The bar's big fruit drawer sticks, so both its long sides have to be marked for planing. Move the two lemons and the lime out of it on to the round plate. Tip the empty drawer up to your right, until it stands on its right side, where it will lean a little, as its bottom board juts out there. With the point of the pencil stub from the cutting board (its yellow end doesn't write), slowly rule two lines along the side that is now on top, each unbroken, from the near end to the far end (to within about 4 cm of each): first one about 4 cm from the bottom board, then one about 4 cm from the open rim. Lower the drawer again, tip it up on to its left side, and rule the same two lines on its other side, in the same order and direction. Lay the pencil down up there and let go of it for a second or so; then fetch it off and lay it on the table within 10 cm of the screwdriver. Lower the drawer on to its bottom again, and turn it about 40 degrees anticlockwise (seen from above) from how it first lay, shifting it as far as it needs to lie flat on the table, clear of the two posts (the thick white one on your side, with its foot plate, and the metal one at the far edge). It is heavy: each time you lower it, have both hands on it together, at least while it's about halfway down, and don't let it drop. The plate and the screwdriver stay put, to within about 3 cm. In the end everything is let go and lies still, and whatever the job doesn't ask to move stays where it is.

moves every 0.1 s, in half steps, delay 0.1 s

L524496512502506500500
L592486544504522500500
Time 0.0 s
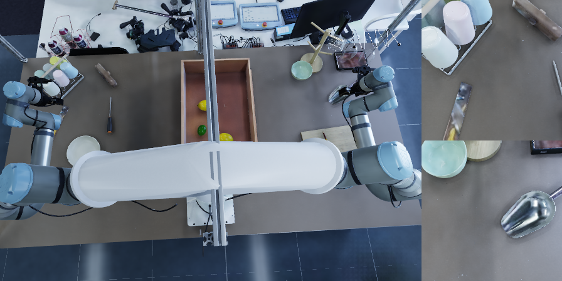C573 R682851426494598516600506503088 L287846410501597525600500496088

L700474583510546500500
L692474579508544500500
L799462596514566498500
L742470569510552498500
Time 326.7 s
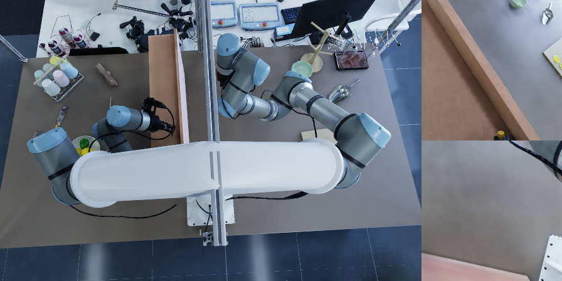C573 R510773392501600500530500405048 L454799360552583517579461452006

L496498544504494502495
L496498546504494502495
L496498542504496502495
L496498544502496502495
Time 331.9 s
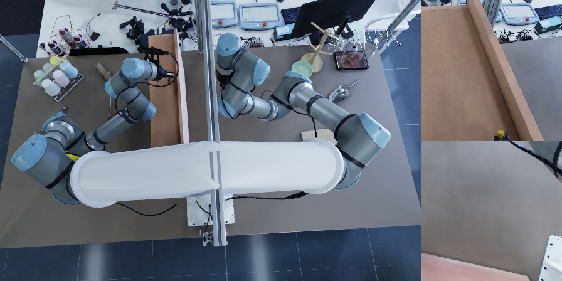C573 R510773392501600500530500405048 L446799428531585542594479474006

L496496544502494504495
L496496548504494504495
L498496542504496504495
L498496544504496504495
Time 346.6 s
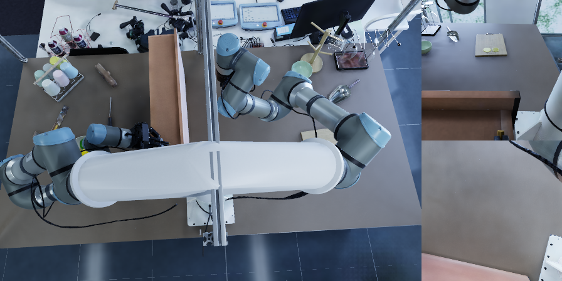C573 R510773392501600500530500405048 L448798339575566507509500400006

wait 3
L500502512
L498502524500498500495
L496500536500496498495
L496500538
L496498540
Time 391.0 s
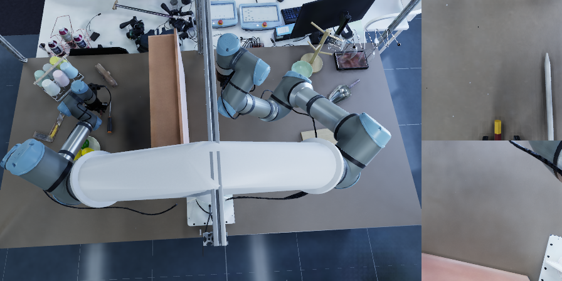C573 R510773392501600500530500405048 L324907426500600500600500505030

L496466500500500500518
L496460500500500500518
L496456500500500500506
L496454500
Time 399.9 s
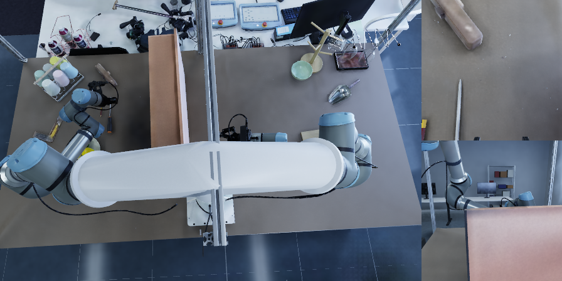C573 R497811347403524508508500600048 L353880429518592536597478506048

L666342447538492436500
L664324429532492430500
L672298409530494418500
L634334423522496434500
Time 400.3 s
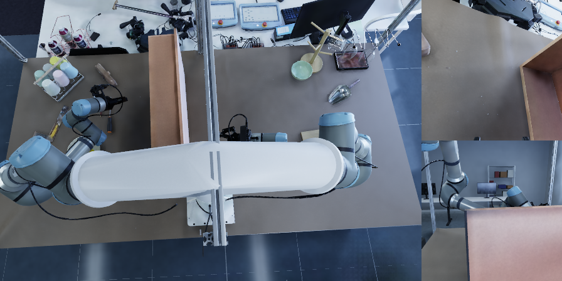C573 R497810347403524508508500600048 L377857422541573554586449503048

L628322409518498428500
L619316399514500426500
L613304387510502422500
L603302383508504422500
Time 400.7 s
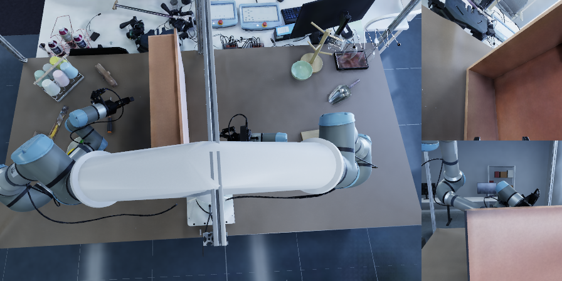C573 R497810347403524508508500600048 L391838413558556559570428499048

L585316388504506428500
L565344402502508438500
L544384426500506454500
L526426450498504470500
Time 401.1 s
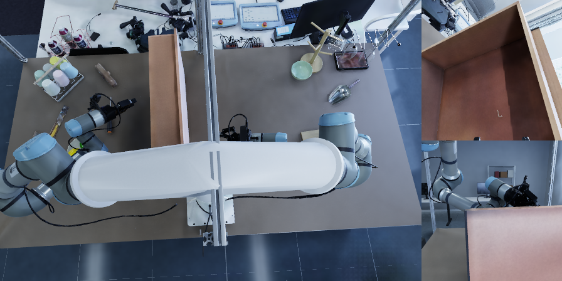C573 R497810347403524508508500600048 L402816400573534559545411496048

L514458470498502482500
L506478484498502492500
L502490492
L500496496
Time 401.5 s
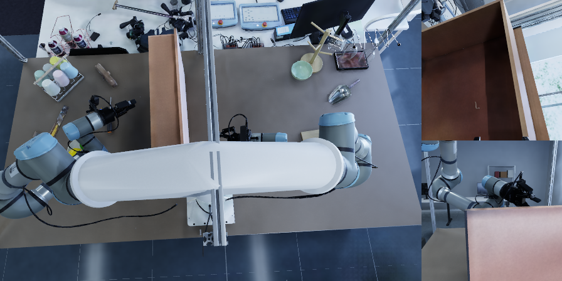C573 R497810347403524508508500600048 L405809395577527558536407495048

hold
hold
hold
hold
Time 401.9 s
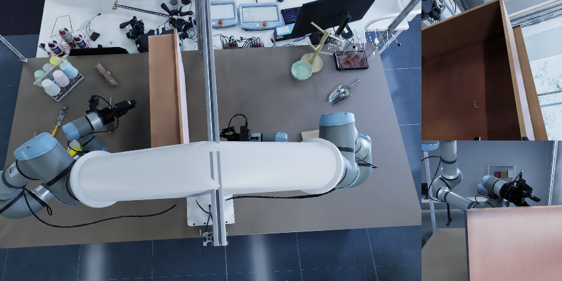C573 R497810347403524508508500600048 L405809395577527557536407496048

L522496494500502488500
L564486480496506460500
L600474463490510430500
L604472457486512422500
L582478462488510436500
L552486474490506458500
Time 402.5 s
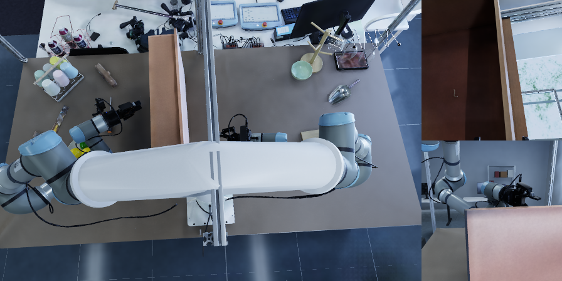C573 R497811347403524508508500600048 L416806391584508554511401498048

L528494486494504476500
L514498494498502488500
L508500498
L504502498
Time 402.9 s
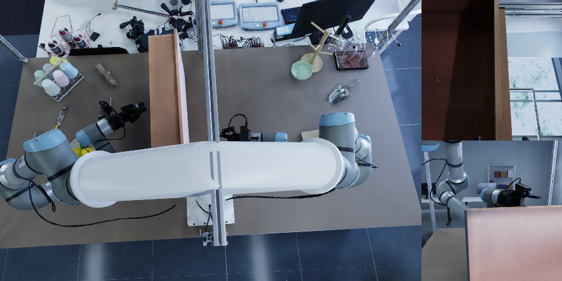C573 R497811347403524508508500600048 L419805389585501552501400500048

hold
hold
hold
hold
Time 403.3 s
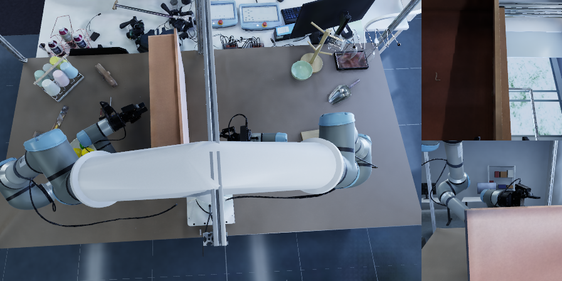C573 R497811347403524508508500600048 L419805389585500552500400500048

hold
hold
R500500500500500500460 L508498508
R500500500500500500460 L518498514
R500500500500500500460 L522496518
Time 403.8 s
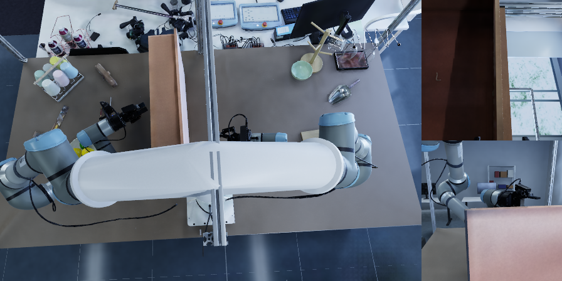C573 R497811347403524508508500600048 L419805389585500552500400500048

L528498522
R500500500500500500465 L532498524
R500500500500500500480 L536500524
R500500500500500500492 L538500526
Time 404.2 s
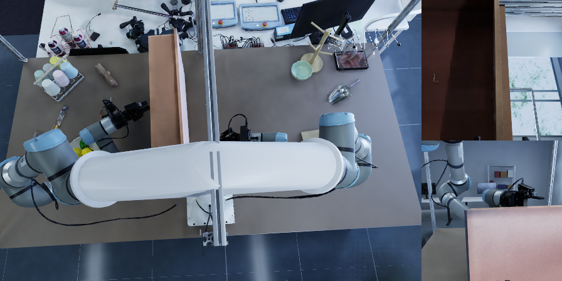C573 R497811347403524508508500600008 L423805391585500552500400500048

R500500500500500500492 L536500524
L536500524
L538498524
L532498520
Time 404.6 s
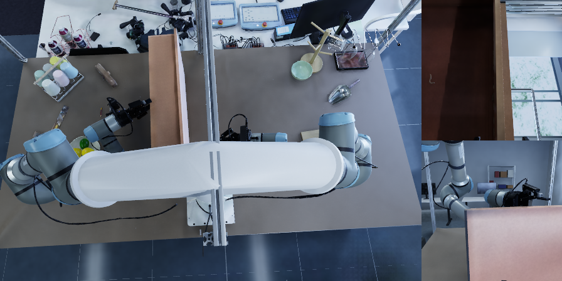C573 R497811347403524508508500600000 L427805394585500552500400500048

L524498514
L514500510
L508500506498500500460
L504500504498500500460
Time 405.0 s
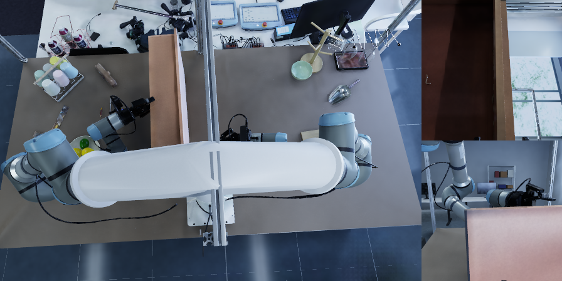C573 R497811347403524508508500600000 L430805396585500552500400500048

L502500502498500500460
hold
L500498500500500500465
L500498500500500500479
